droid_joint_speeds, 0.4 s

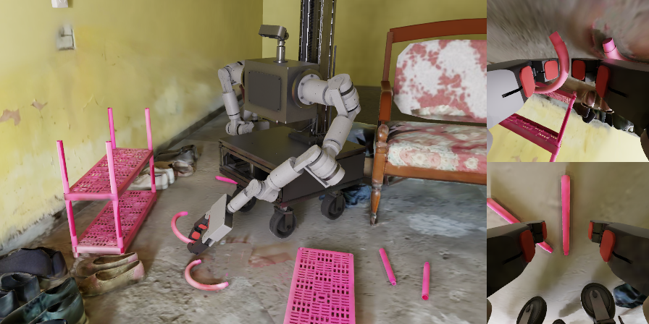R joints -104 94 -98 -112 7 125 -60, -225 -513 96, -1 1 -100, -94 34 2, 106. L joints 31 68 26 -72 -26 6 104, 517 55 56, 35 -58 -74, 58 75 -31, 3. Camera 1239 1547 1042, -52 -78 -34, -83 56 0

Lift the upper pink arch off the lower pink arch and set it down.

[0.00, 0.00, 0.00, 0.00, 0.00, 0.00, 0.00, 0.00, -0.02, 0.36, -0.08, 0.07, -0.17, 0.49, 0.19, 1.00]
